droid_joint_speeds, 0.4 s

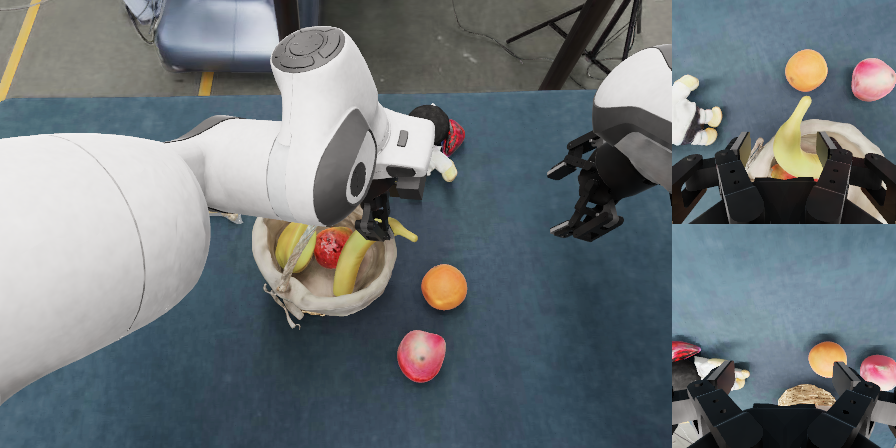R joints 2 -6 -20 -141 23 128 18, 444 -334 203, 4 34 -94, -99 12 0, 85. L joints -9 4 -25 -132 -23 141 41, 431 -93 202, -4 -30 -95, -97 23 -3, 59. Camera 118 -26 857, 41 2 -91, 1 -100 -1

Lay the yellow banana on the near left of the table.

[0.00, 0.00, 0.00, 0.00, 0.00, 0.00, 0.00, 0.00, 0.03, 0.10, -0.02, -0.08, -0.24, 0.18, 0.30, 0.30]
